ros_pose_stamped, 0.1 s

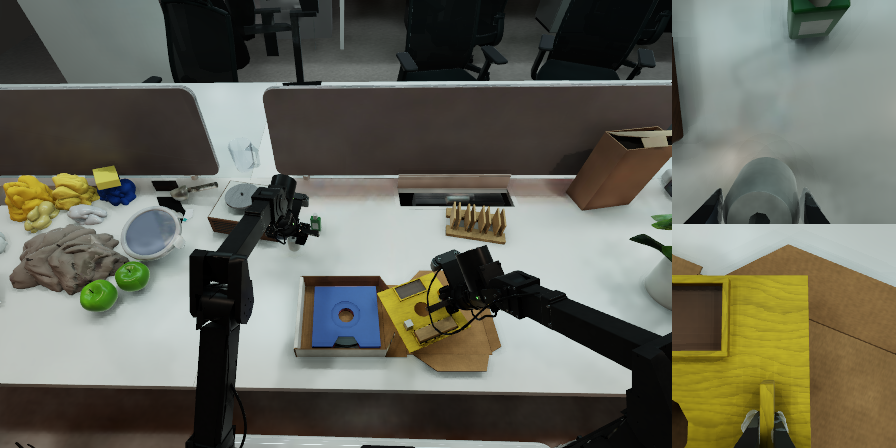R 352 -162 75, 43 19 -88, 39 -92 -1, 6. L 534 220 70, 33 -8 -94, -25 -97 -1, 36. Camera -66 76 819, 66 3 -75, 2 -100 -2
right_pose: {position: {x: 0.3523, y: -0.1623, z: 0.0747}, orientation: {x: -0.951, y: -0.193, z: -0.236, w: 0.051}}
right_gripper: {position: 0.0059}
left_pose: {position: {x: 0.5342, y: 0.2202, z: 0.0695}, orientation: {x: 0.977, y: -0.127, z: 0.173, w: 0.019}}
left_gripper: {position: 0.0358}

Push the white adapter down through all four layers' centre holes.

right_pose: {position: {x: 0.3568, y: -0.1325, z: 0.0859}, orientation: {x: -0.934, y: -0.265, z: -0.232, w: 0.068}}
right_gripper: {position: 0.0000}
left_gripper: {position: 0.0000}
